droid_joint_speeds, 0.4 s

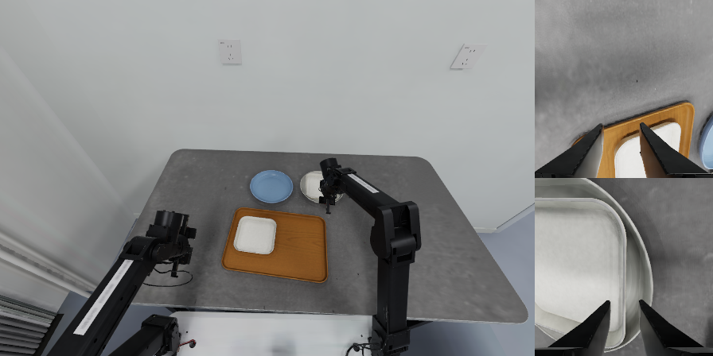R joints 13 122 100 -44 7 108, 500 -208 62, 39 -4 -92, -91 11 -40, 21. L joints -7 56 47 -50 0 -89, 245 266 135, 49 -7 -87, 86 -12 50, 26. Camera -73 23 791, 68 1 -73, 2 -100 0

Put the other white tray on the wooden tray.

[-0.01, 0.14, -0.01, 0.15, 0.01, 0.01, 0.77, 0.00, 0.00, 0.00, 0.00, 0.00, 0.00, 0.70]
